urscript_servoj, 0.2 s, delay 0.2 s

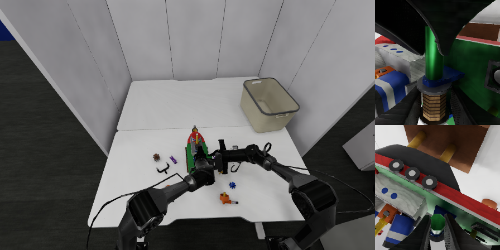R joints 18 104 -65 67 38 47, 378 -44 169, 31 73 -61, -87 -3 -49, 15. L joints -54 111 -80 51 51 1, 373 17 166, 70 7 -71, -71 -3 -70, 31. Camera -45 70 929, 65 0 -76, -3 -100 -3
servoj([0.3200, 1.8188, -1.1356, 1.1612, 0.6714, 0.8118]) # right
rq_move(217) # right
servoj([-0.9393, 1.9295, -1.3955, 0.8982, 0.8952, 0.0137]) # left
rq_move(176) # left

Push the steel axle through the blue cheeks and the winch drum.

servoj([0.3216, 1.8191, -1.1360, 1.1631, 0.6696, 0.8125]) # right
rq_move(177) # right
servoj([-0.9411, 1.9300, -1.4017, 0.8992, 0.9000, 0.0034]) # left
rq_move(177) # left
